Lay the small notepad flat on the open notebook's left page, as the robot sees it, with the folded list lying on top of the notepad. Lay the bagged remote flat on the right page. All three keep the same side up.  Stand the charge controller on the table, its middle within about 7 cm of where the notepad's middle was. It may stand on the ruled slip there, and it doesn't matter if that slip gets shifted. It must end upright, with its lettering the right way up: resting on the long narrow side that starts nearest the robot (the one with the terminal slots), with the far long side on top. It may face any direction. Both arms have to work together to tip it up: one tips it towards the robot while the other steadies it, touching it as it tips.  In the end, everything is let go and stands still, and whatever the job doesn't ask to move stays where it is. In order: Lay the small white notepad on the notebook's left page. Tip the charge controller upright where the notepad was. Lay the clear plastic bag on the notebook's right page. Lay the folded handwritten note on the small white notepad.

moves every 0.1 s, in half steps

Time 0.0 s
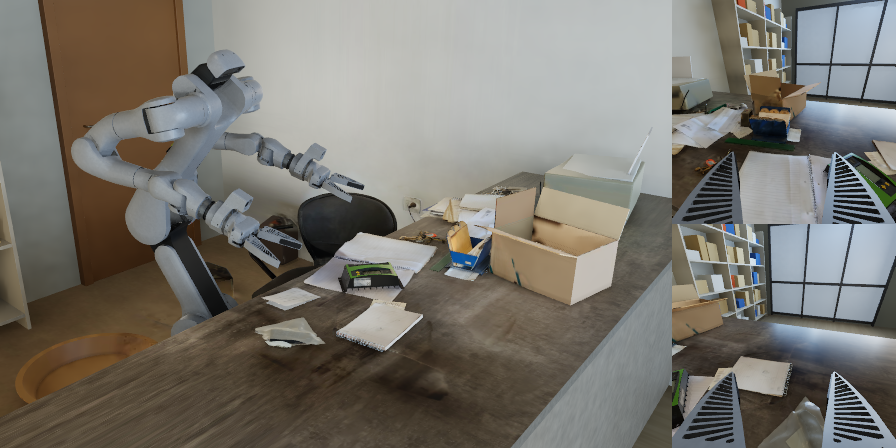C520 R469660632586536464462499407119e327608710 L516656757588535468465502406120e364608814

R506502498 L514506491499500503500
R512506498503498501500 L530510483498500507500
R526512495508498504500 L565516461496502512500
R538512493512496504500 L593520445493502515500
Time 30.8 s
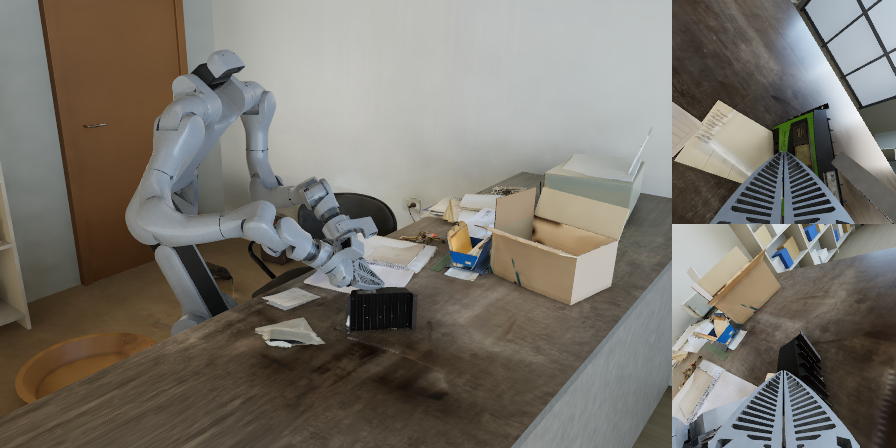C520 R529681633573556539504553415000e392638624 L527693645550568446503437422001e447654767

R482480492 L476482579502502499505
R472478487 L492478612508506493507e428516552
R464476488e464476477 L505474630513508484500e423514552
R445486484492502501514e436474481 L508472633515510482510
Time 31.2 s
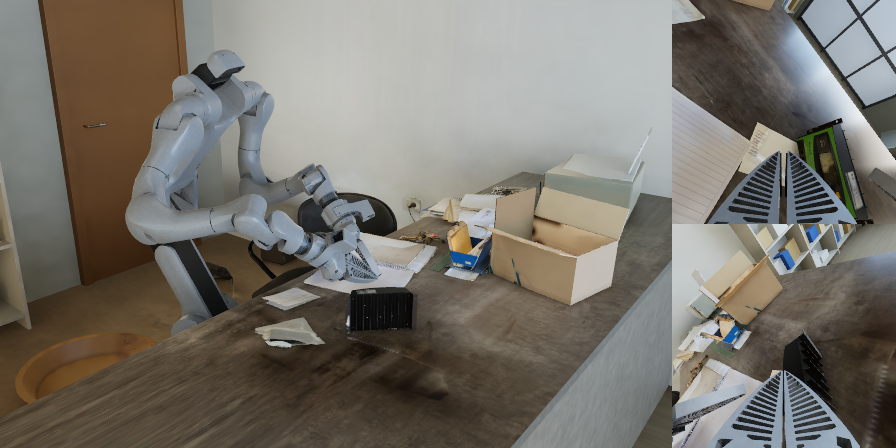C520 R523675631574555538504553415001e386636622 L528687668554567449496442419008e436656777

R430496472483504500511 L512470632515510482507
R417508482481504501520 L516472637515510482510e463498569
R414516487481504501511 L515472635515510482507e457494563
R413522485479506501517 L511470628515510484510
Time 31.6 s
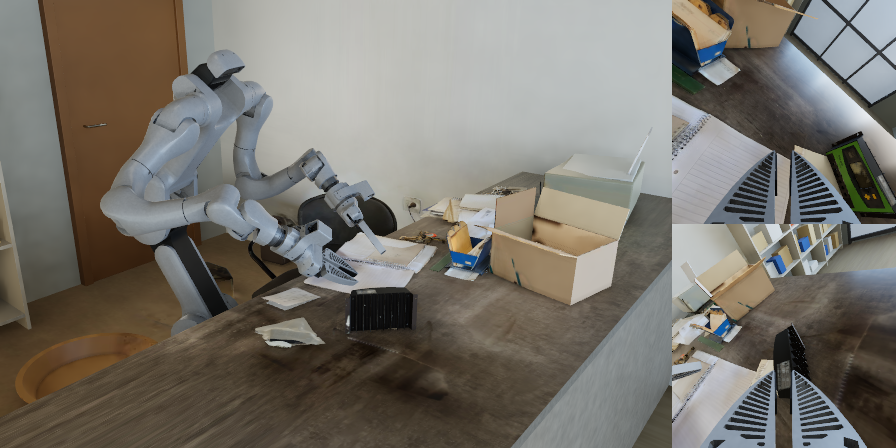C520 R509674626576559528502541409021e369632624 L533681696560565453484452414019e429655793

R413522485479506501512 L513468627515510482507
R414524487481506501518 L518468630515510482510
R414526487481506501513 L516470630517512481507
R417528488483504500517 L515470629517512481510
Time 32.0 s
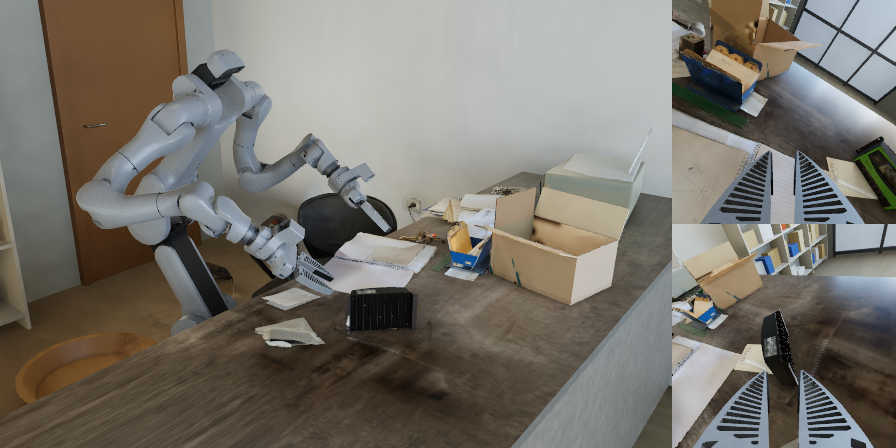C520 R493677622577561516499527404042e352630632 L539673724566561455473463411031e425649812

R419528487483504500511 L513472629515512482507
R420532485483506500516 L513474627515512484510e460408623
R420534485483506500511 L514478631517510483507e455398615
R422536484483506500516 L517474632517510483510
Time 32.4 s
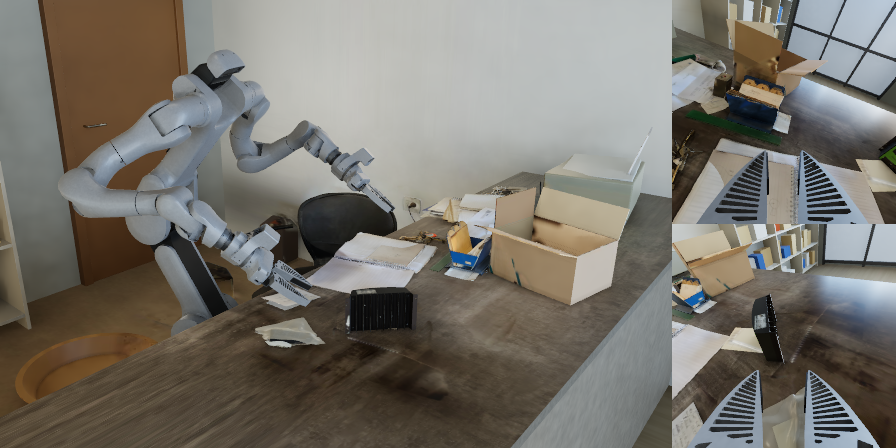C520 R478683619578562506496515401060e336625644 L544666751571555456463477410042e417632833

R424536483483506500511 L514476631515510484507
R428536484485506499515 L517480632515508484510
R431534487487504499510 L517480634515508484507
R442528487487504499511 L518480630513508484509
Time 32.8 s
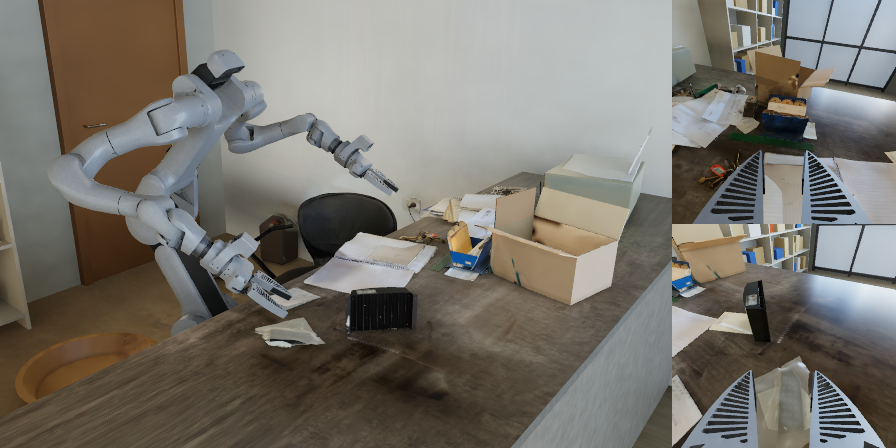C520 R466689616579561497493504400077e326619656 L548659778575550457455492411054e406616843

R451524488489504500507 L518480625512506485506
R466516489494502500506 L513486593509504490506
R476512492496502500500 L510492562506502493500
R488506496 L507496530
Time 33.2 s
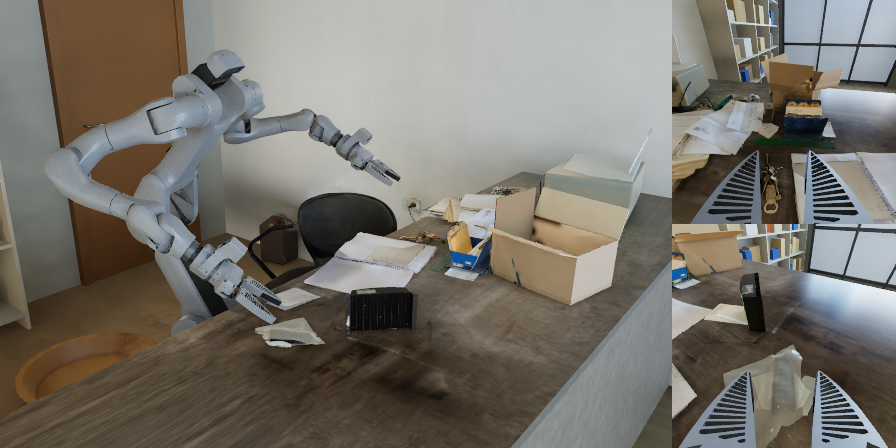C520 R460692615579560493491500400083e322615662 L550656794577548458452500412060e402609845

R494504496 L504498511
R498500494
R499500496
R499500496
R499500496
hold
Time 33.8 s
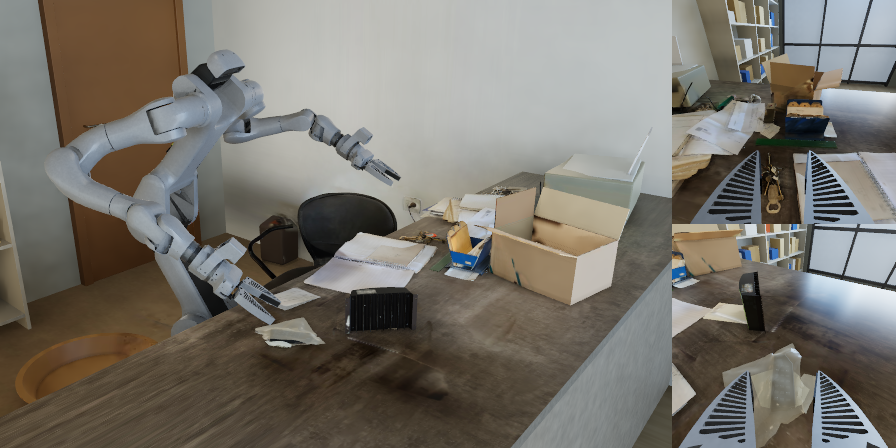C520 R459692614579560492491499400083e322615662 L550656795578547458452501412060e401609845

hold
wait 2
R506506498
R512514498
R528530496
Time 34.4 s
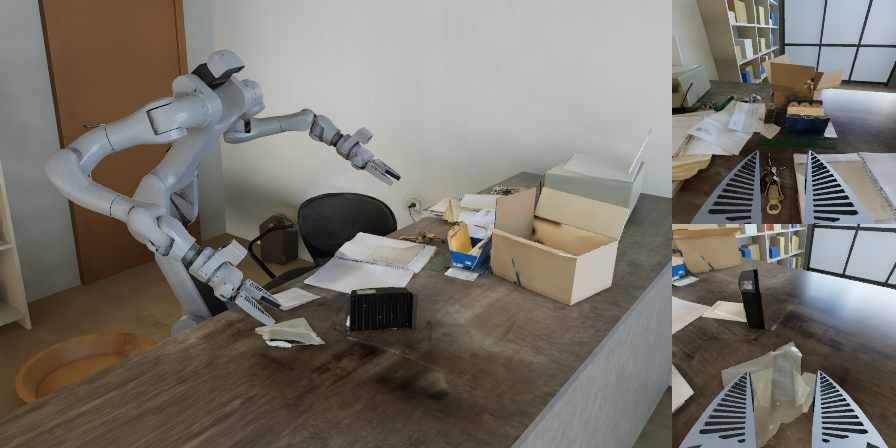C520 R460695615579561493491500400083e323617661 L551656795578547458452501412060e401609846

R542540493
R545542490
R543540489
R533532490497500499495
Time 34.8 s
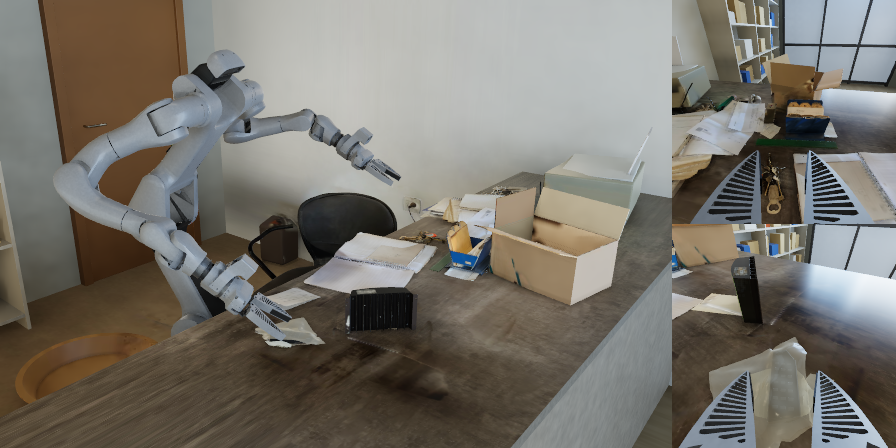C520 R467704614579561493491500400082e328623658 L551656795578547458452501412060e401609846

R524520491497500499495
R515512494497500499494
R511508496
R508502497500500500495
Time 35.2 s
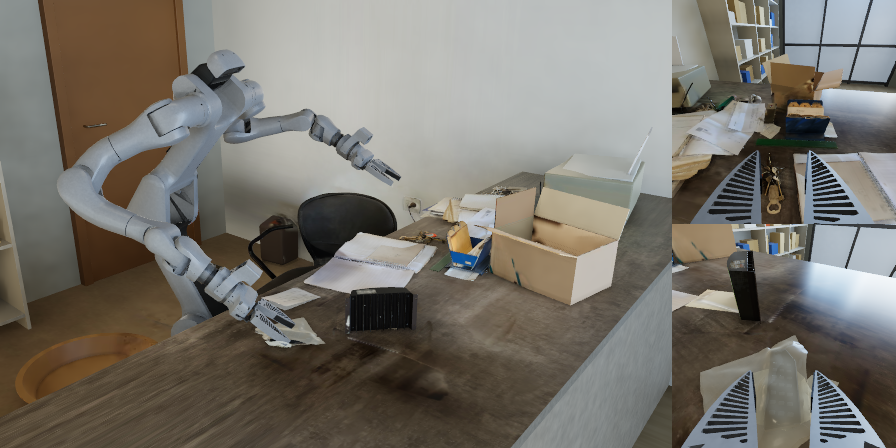C520 R469707614579561492491499400075e330626657 L551656795578547458452501412060e401609846

R508498497500500500492
R506498498500500500492
R506496498499500498492
R504496499500500500492
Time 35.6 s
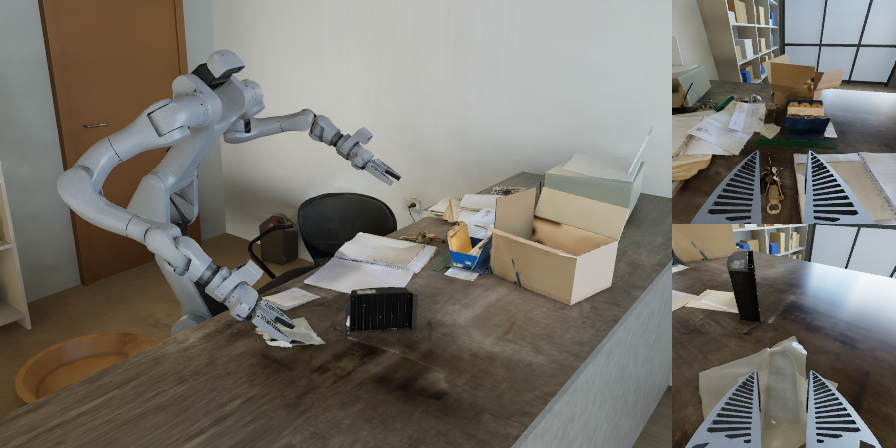C520 R469707613579561492491498400062e331626657 L551656795578547458452501412060e401609846

R504498499500500500492
R503498497500500500492
R502498499502500499492
R502498499502500499492
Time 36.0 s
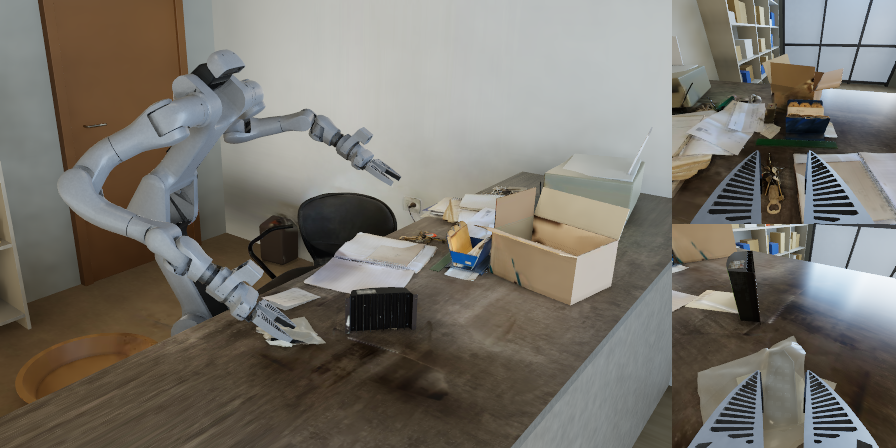C520 R469707613579561492491499400056e331626657 L551656795578547458452501412060e401609846

R502498499500500500495
R500500500500500500495
R500500500500500500506
hold
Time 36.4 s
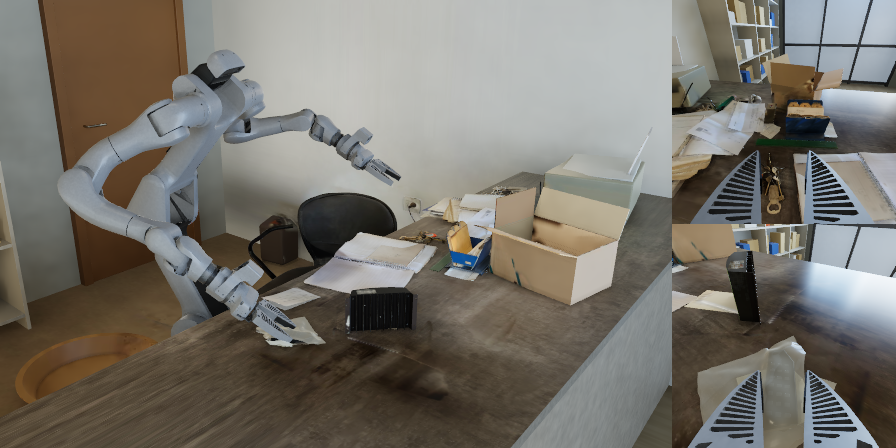C520 R469707613579561492491499400056e331626657 L551656795578547458452501412060e401609846

hold
hold
R500490500
R500478500
R497460503
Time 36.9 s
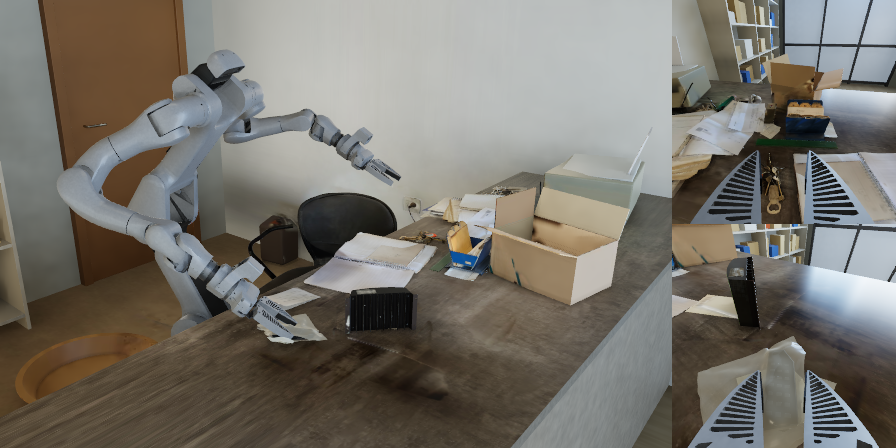C520 R470703613579560492491498400056e330625656 L551656795578547458452501412060e401609846

R495448504
R493458505
R492476507
R493492505
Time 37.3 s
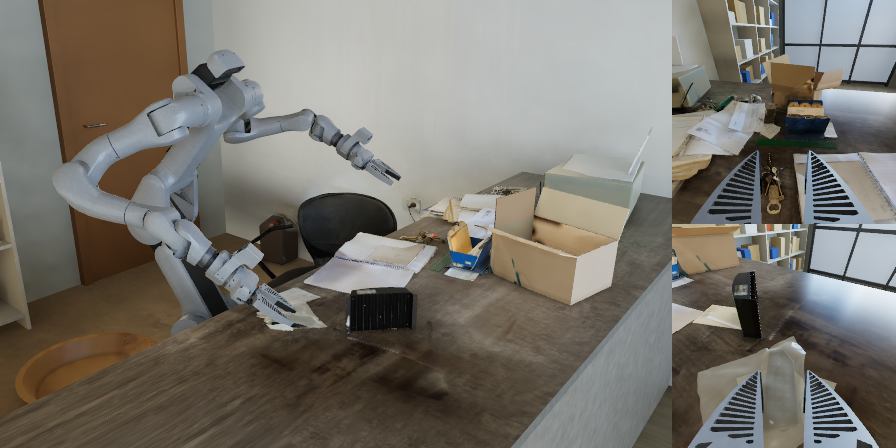C520 R470695613579561492492498400056e329623656 L551656795578547458452501412060e401609846

R495500504
R494504502
R494504502
R494504502
R496504501
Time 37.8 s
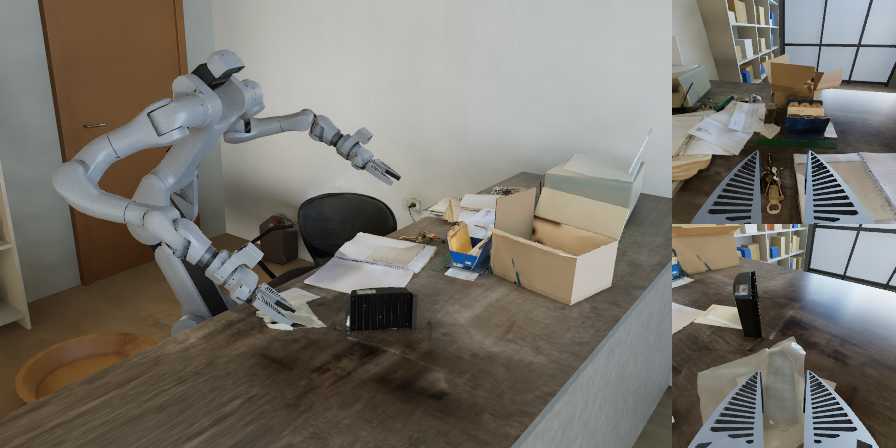C520 R470695613579561492491499400056e329623656 L551656795578547458452501412060e401609846

R498502501
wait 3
R504500518500496500500
R509500537500492500500
R523502579500484500500
R533500607497478499500
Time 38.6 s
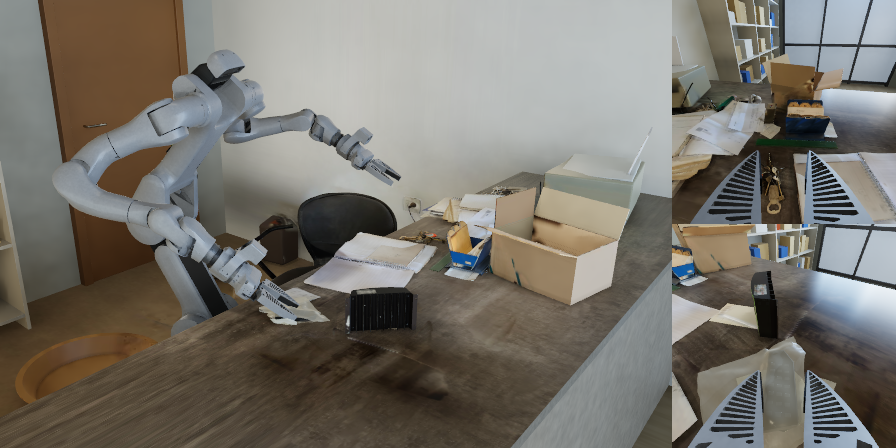C520 R472696624579561498499499400056e329622654 L551656795578547458452501412060e401609846

R543498623497472499500
R548496625499470498500
R561494620497472499500
R570494615497472499500
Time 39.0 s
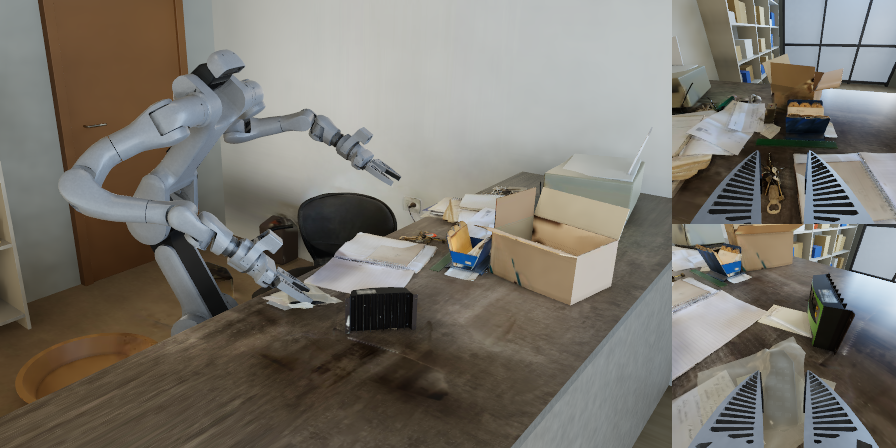C520 R481697651578562514518500402056e334625649 L551656795578547458452501412060e401609846

R584490608497472497500
R592488600497474497500e595564457
R601484595497474497500e612570463
R609480588496476495500
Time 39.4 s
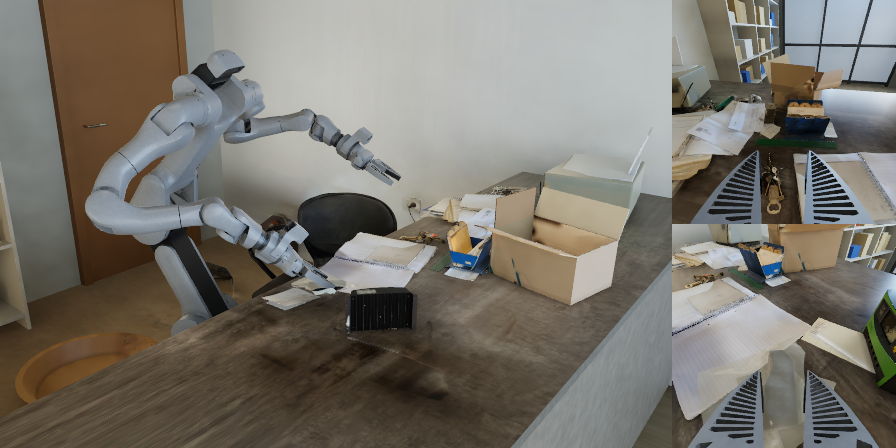C520 R495698675573562529536502407056e352637641 L551656795578547458452501412060e401609846

R613480582495476493500
R614480579495476493500
R615482581495476493500
R614484584495478493500
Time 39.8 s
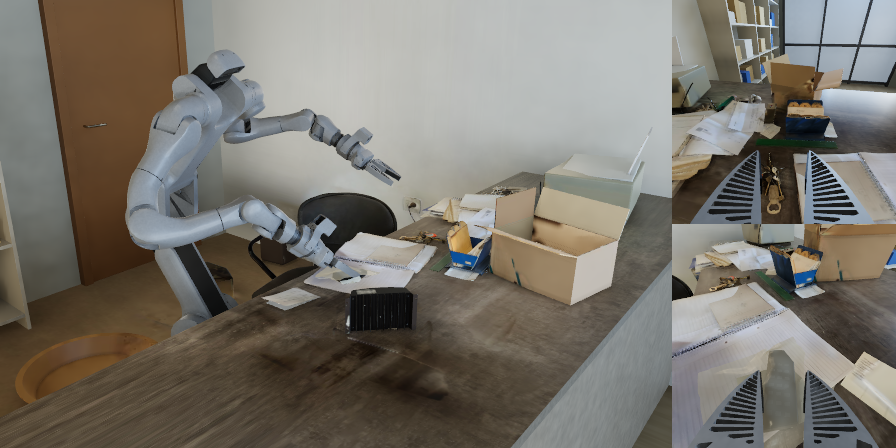C520 R513699695567562541552501414056e376646639 L551656795578547458452501412060e401609846

R592502566498484494500
R570520547498492494500
R544528527499496496500
R528524518
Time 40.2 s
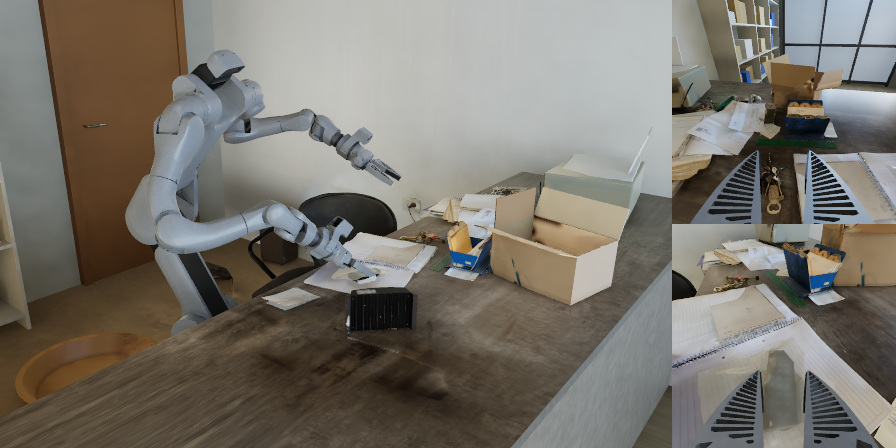C520 R523704704565562545557500418056e389650642 L551656795578547458452501412060e401609846

R517516506
R510508503
R508500499499500496522
R506496498499498498522
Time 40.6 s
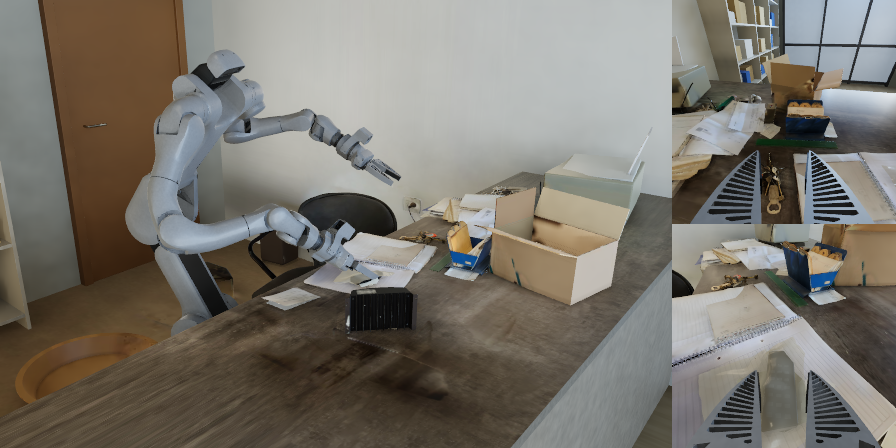C520 R524705705566561545557499418068e389651643 L551656795578547458452501412060e401609846

R504498499499498498515
R503500497
R504498499
hold
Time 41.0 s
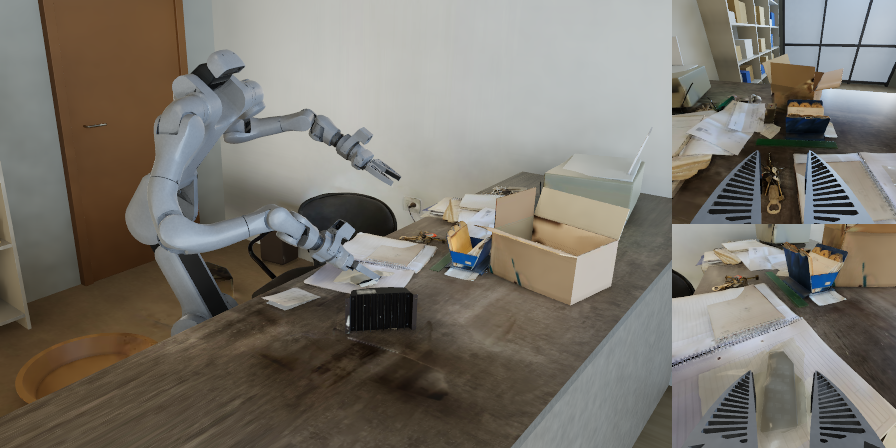C520 R524705705566561545557499418076e389650643 L551656795578547458452501412060e401609846

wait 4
R497488497
R492476495
R477450485
R461436482
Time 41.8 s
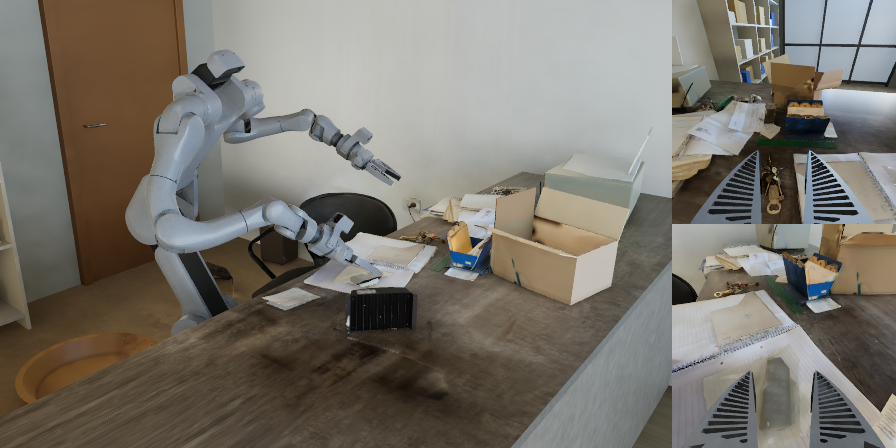C520 R523697702566560545557498418076e388649640 L551656795578547458452501412060e401609846

R422456461493496511509
R387484441487492517509
R368504431484488521514
R362514431484486521510
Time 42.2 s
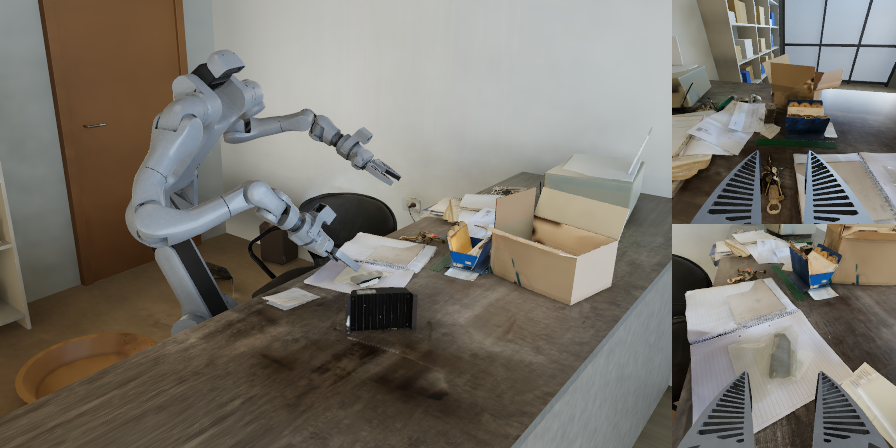C520 R504691690558569543562496421089e379640629 L551656795578547458452501412060e401609846

R359516430484488521514
R356520432485488523510
R351522437486486524514
R352522439487486524510
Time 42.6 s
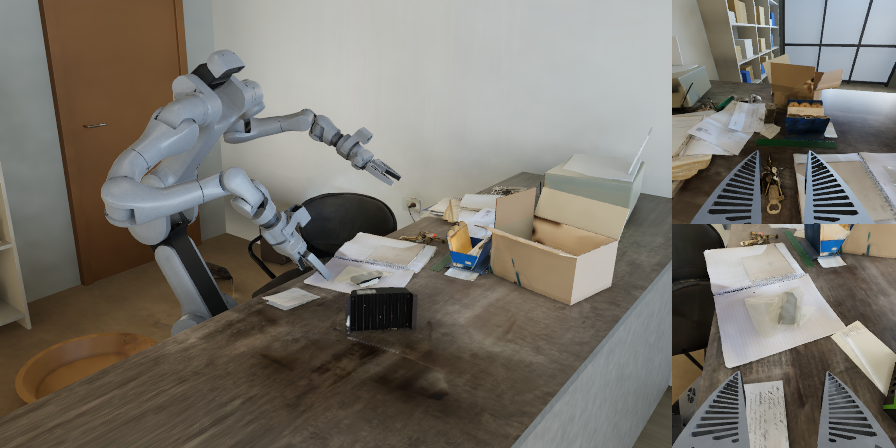C520 R481691673547580538568495427106e365624619 L551656795578547458452501412060e401609846

R353524447489486523513
R352528452489488523509
R382526473494492519508e431464521
R413520489497496516505
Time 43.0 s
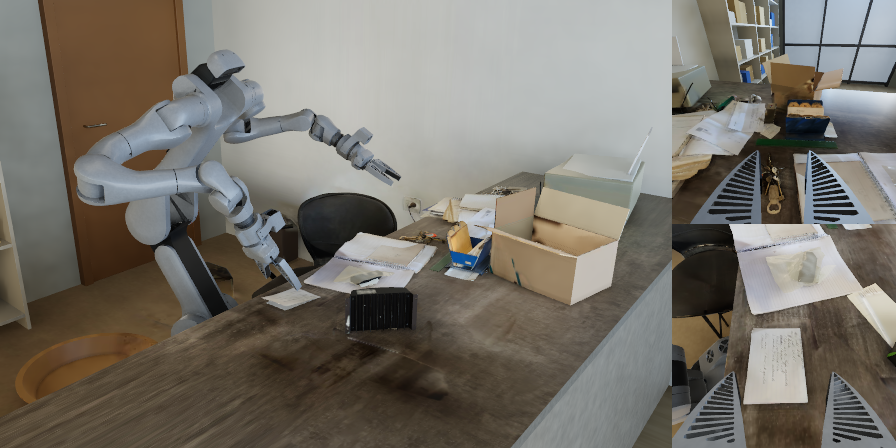C520 R459694663535587534573497432117e351612619 L551656795578547458452501412060e401609846

R458508496498498507500
R481506501
R492502503
hold
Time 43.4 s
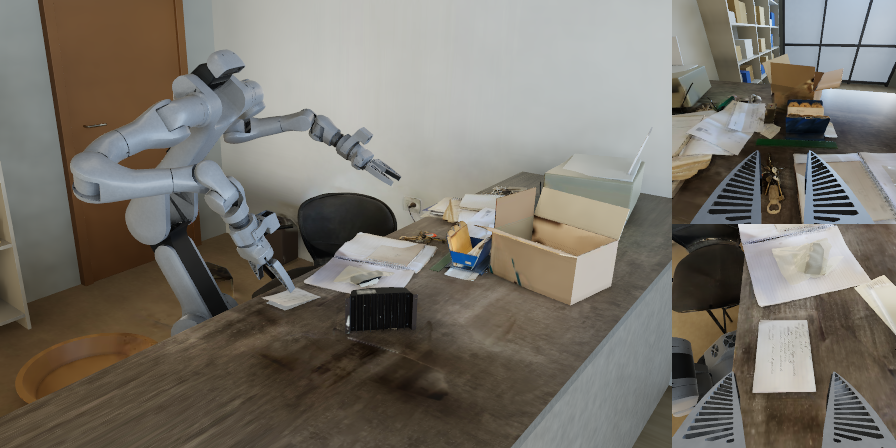C520 R455695663533588534574498433118e348611620 L551656795578547458452501412060e401609846

hold
hold
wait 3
R504508505
R507514508
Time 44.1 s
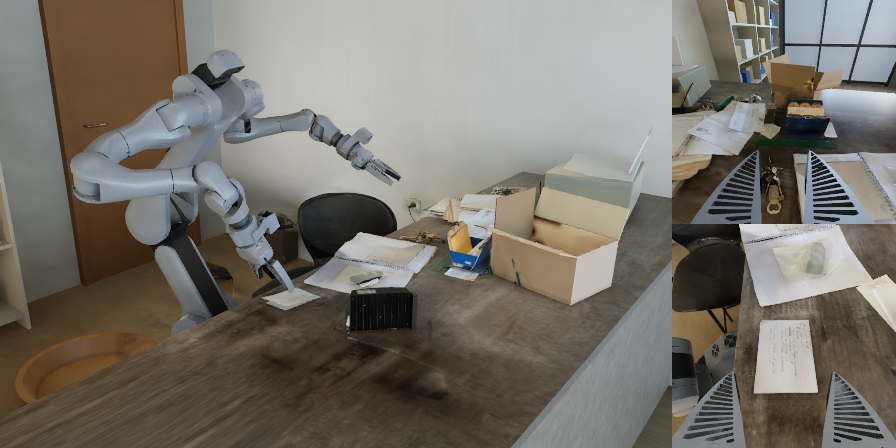C520 R455696664533588534574498433118e349612620 L551656795578547458452501412060e401609846

R521528516503500501500
R528542524
R539542518
R540538515e538530493
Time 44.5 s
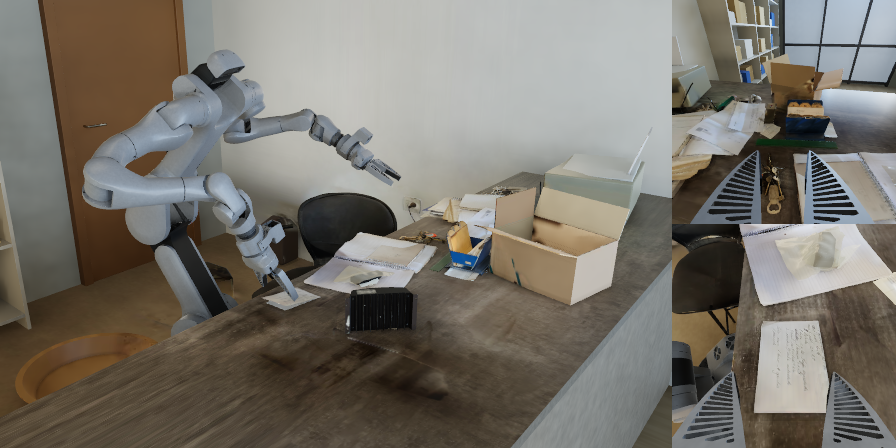C520 R458705670531588536574502433118e355614617 L551656795578547458452501412060e401609846

R534528507e523532504
R533516496
R521512494
R512508493
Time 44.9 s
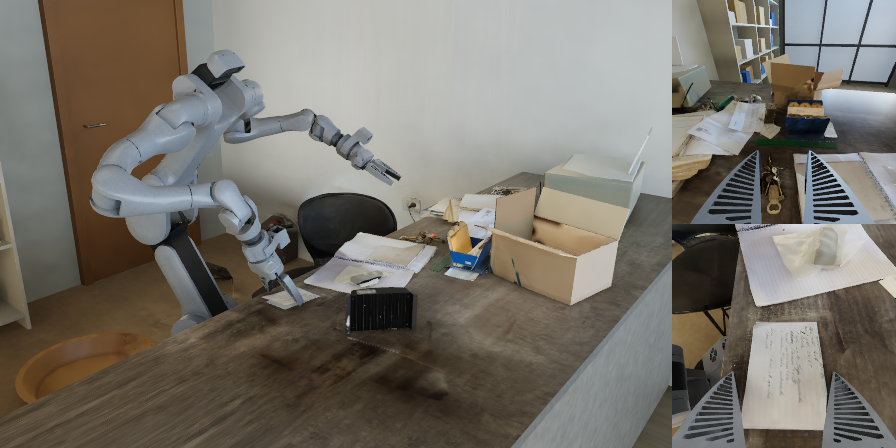C520 R461709671532588536574500433118e358618618 L551656795578547458452501412060e401609846

R509504495499500498495
R506502498499500498495e496508508
R504500499500500500495e496508508
R500500500500500500495
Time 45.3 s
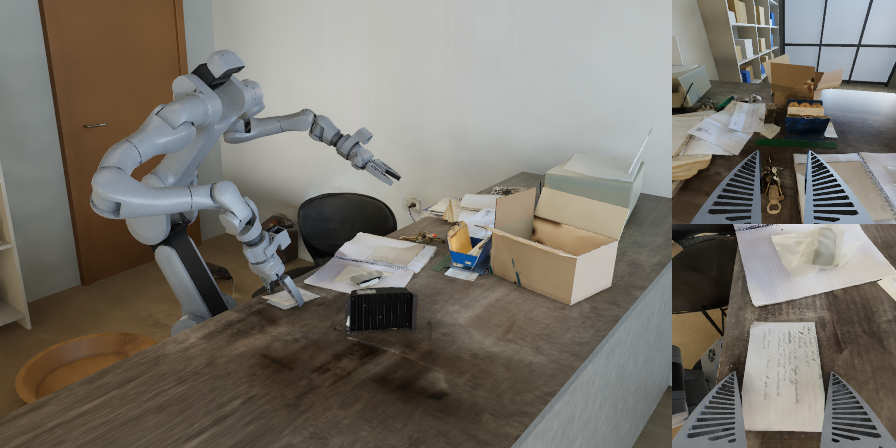C520 R462709670532588536574500433112e358619618 L551656795578547458452501412060e401609846

R503500497500500500495
R500500500500502500495
R500500500500500500495
R498500501500500500495
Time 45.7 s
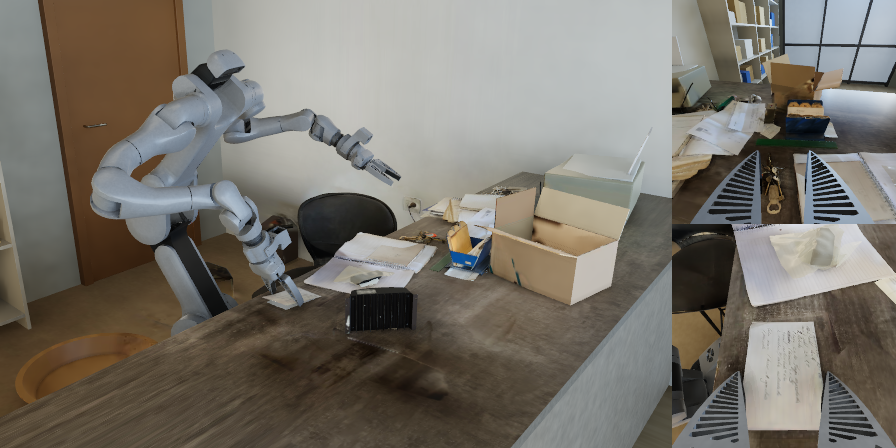C520 R462709670533588535574499433104e358619619 L551656795578547458452501412060e401609846

R498500501500500500495
R500500500500500500495
R500500500500500500495
R500500500500500500509
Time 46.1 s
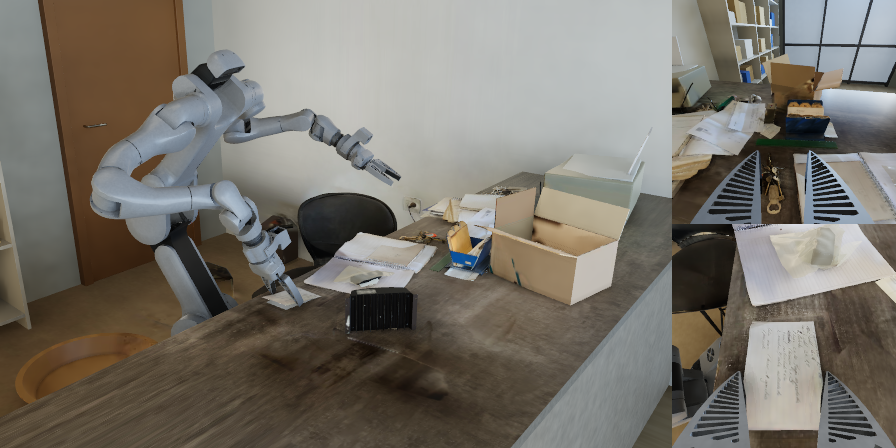C520 R462709670533588535574499433103e358619619 L551656795578547458452501412060e401609846

hold
hold
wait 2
R500490500
R500478500
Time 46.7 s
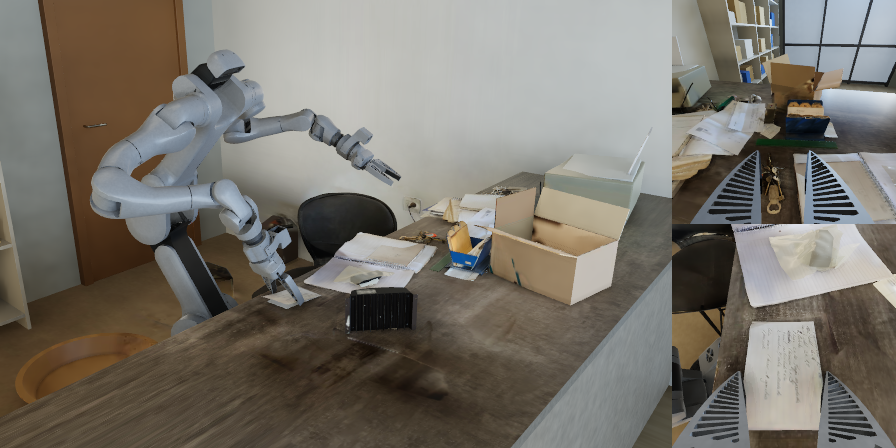C520 R463708670533588535574499433103e358619618 L551656795578547458452501412060e401609846

R497460503
R495446504
R492456503
R492470503e498504505
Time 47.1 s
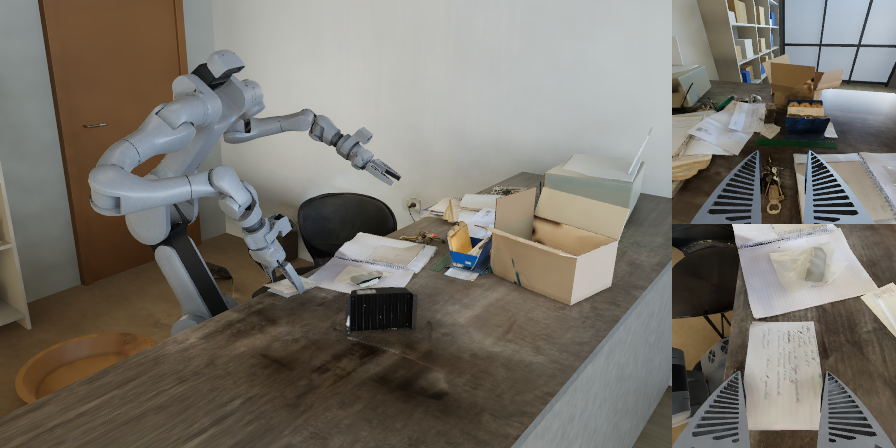C520 R463699670533588535574499433103e359618618 L551656795578547458452501412060e401609846

R493488505e498506505
R502494499
R503498497
R503498497
R502498495
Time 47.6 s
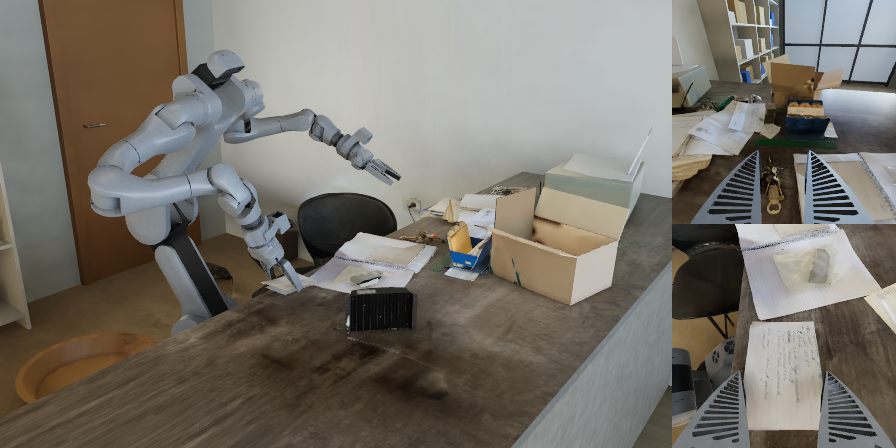C520 R462698671532588536574500433103e359619618 L551656795578547458452501412060e401609846

R502498495
hold
hold
hold
R513502512
